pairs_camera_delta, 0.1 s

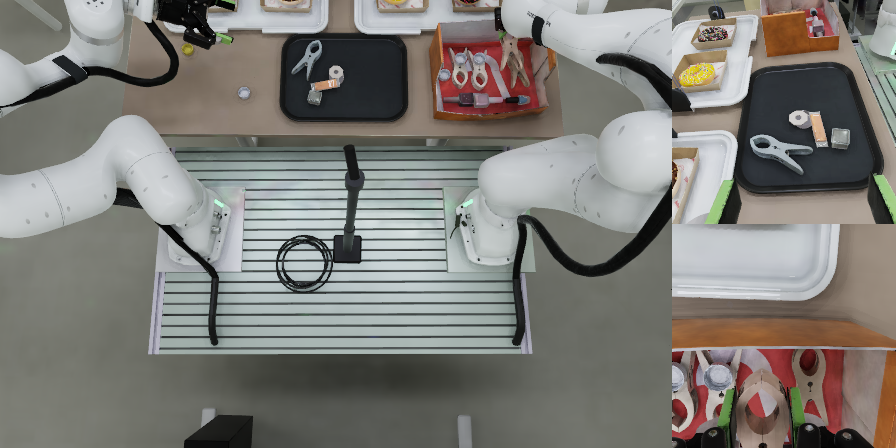R 434 -477 1109, 0 10 100, 100 -2 0, 38. L -232 -457 1019, 90 11 42, -2 98 -22, 88. Camera 1108, -1 -22 -98

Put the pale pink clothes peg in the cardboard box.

R: position x=+3 y=+6 z=+33 rotation rx=+0.3 ry=-0.2 rz=-0.3 grip=-38 | L: position x=+0 y=+0 z=+0
